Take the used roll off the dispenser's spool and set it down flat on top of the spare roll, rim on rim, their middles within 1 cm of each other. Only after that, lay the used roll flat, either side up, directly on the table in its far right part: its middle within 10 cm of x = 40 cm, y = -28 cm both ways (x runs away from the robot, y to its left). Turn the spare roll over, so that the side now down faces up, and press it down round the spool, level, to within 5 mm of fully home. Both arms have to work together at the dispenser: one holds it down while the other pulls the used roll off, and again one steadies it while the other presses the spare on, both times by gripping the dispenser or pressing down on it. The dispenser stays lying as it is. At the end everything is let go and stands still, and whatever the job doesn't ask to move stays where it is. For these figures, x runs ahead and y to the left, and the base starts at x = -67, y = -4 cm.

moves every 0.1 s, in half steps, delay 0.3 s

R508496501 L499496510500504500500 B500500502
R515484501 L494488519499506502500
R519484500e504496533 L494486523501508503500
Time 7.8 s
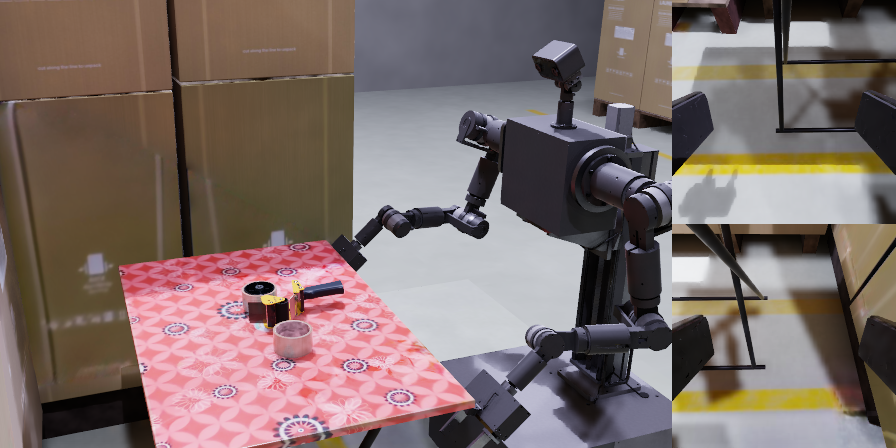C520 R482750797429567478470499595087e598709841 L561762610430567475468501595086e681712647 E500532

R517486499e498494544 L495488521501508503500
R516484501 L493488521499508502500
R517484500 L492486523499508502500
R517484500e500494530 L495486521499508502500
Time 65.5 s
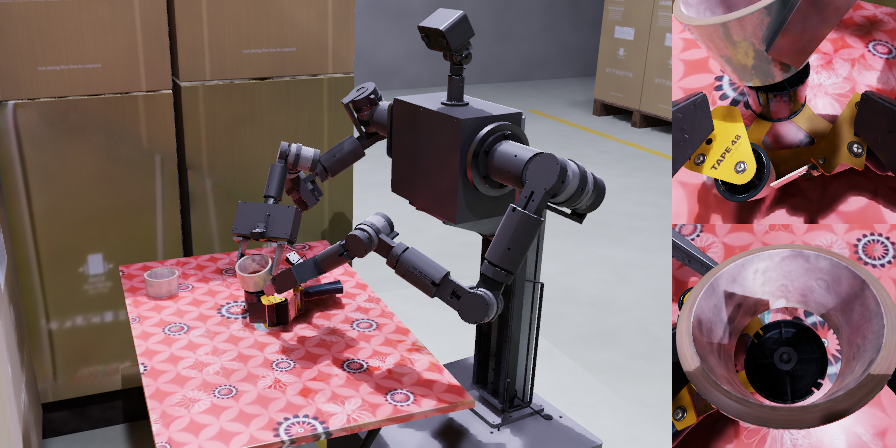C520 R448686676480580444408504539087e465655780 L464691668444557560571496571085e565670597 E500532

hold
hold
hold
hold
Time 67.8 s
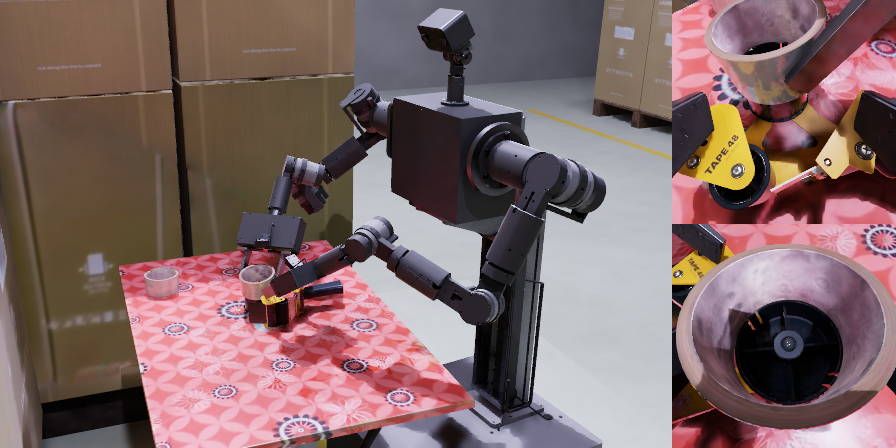C520 R449693678478575438407504538087e468661789 L463692668443556560571497571085e566671597 E500532

R501506503495500502490
R501506503494500504490
R501504503494500504490
R501506503495500502490
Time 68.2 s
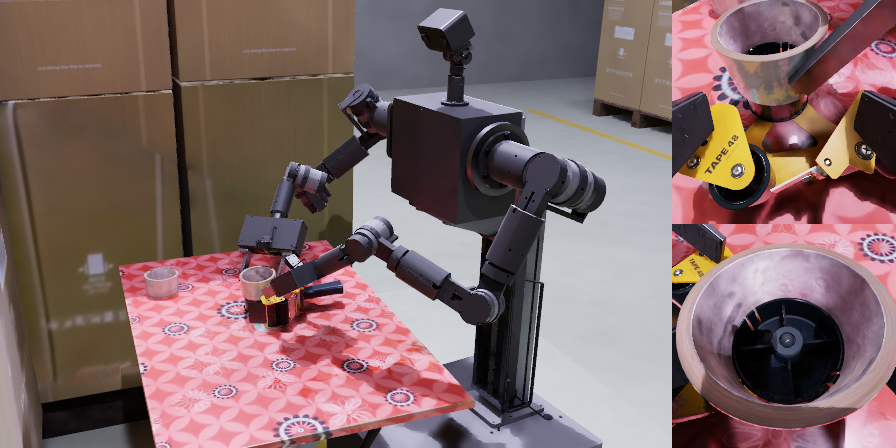C520 R450695679476569432407505537087e470663796 L463692668443556560571497571085e566671597 E500532

R501506503493500501490
R501504503
R501504503
hold
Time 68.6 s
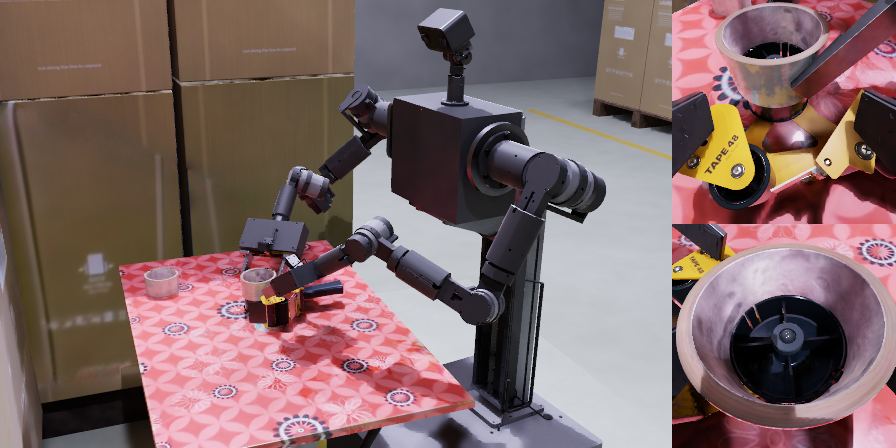C520 R450695679475566429407504537087e472665799 L463692668443556560571497571085e566671597 E500532

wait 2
R500504500 L503504499
R498508499501500503490 L501506498
R500516500 L500504500
R502526501
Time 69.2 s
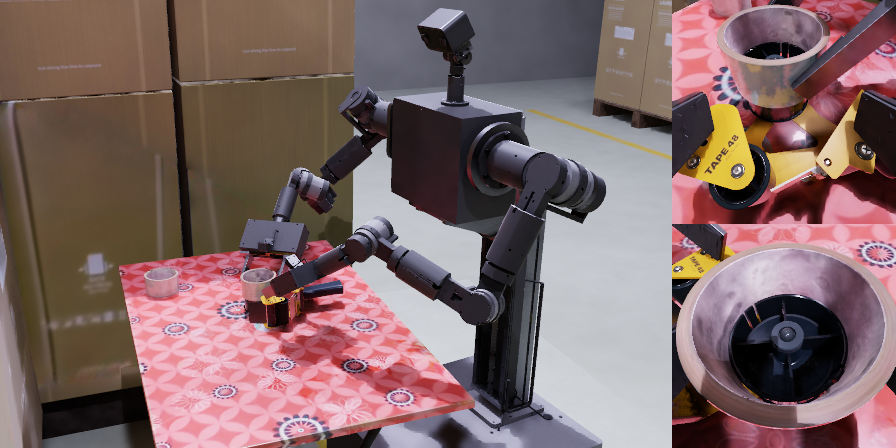C520 R450696679475564427407505537087e473666800 L463692668443556560571497571085e566671597 E500532

R501528503 L501504498
R501526503
R500520500e497496505
R501516498e495494504
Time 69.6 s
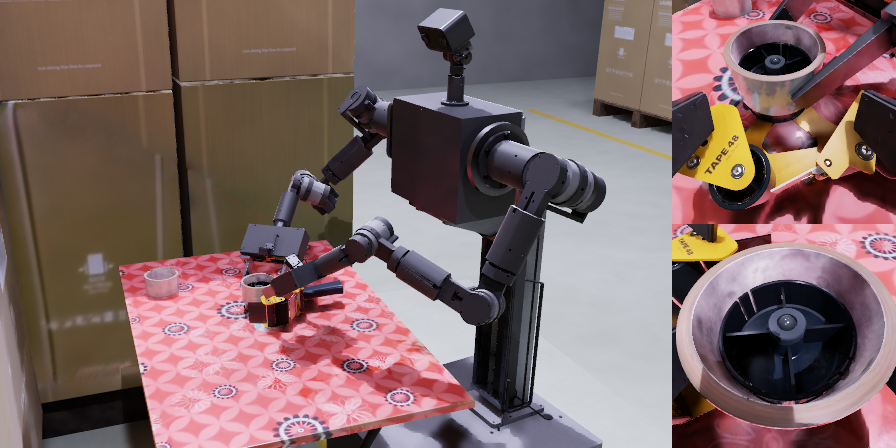C520 R450700679474564428407504536087e474667801 L463692668443556560571497571085e567671597 E500532

R502516501
R502514501
R500508500
hold
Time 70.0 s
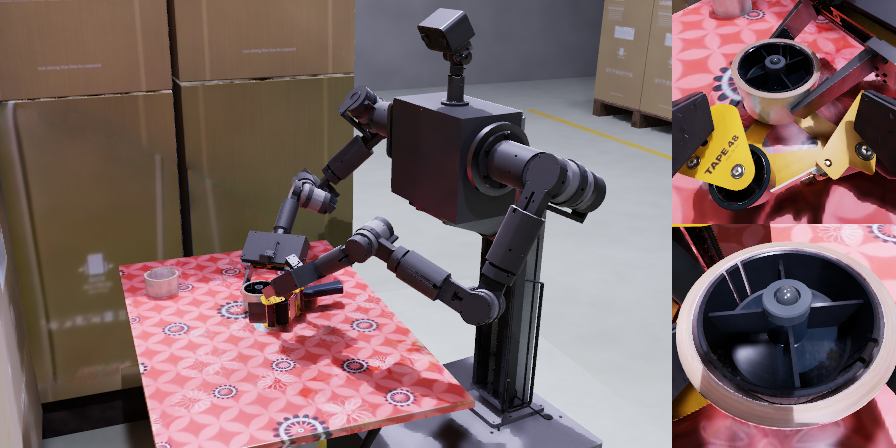C520 R450704679474564428407503536087e475668802 L463692668443556560571497571085e567671597 E500532

R499500502501500498514
R501498503
R502498501
R500496500
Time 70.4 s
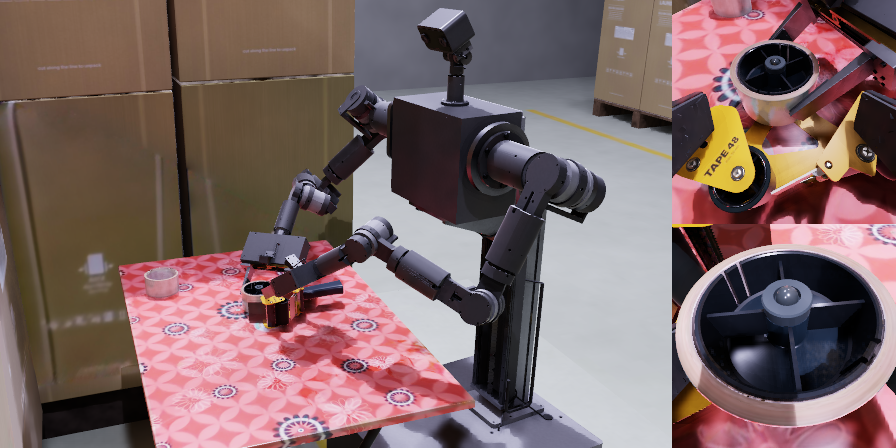C520 R450704679474563427407504536087e476668803 L463692668443556560571497571085e566671597 E500532

R501496507
R506498514
R507500517
R507502517
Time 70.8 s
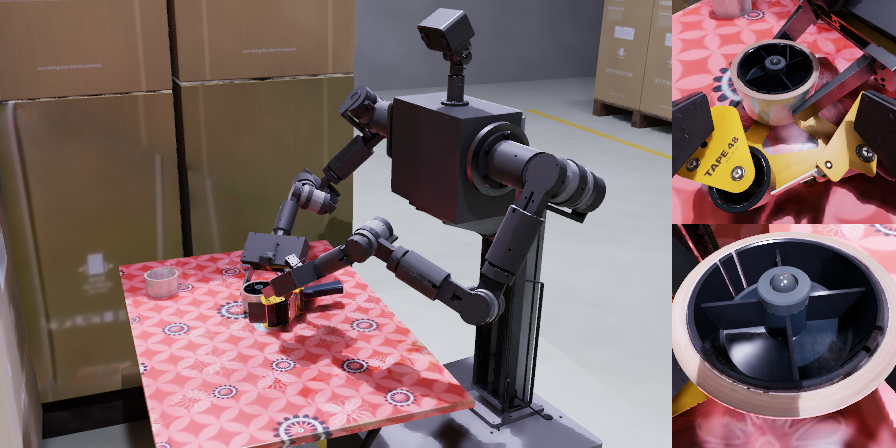C520 R450705680474564428407504537088e475668803 L463692668443556560571497571085e566671597 E500532

R506494519 L504492497
R507486522 L505480494
R503490513 L505486496
R500486504 L502486496e495498504
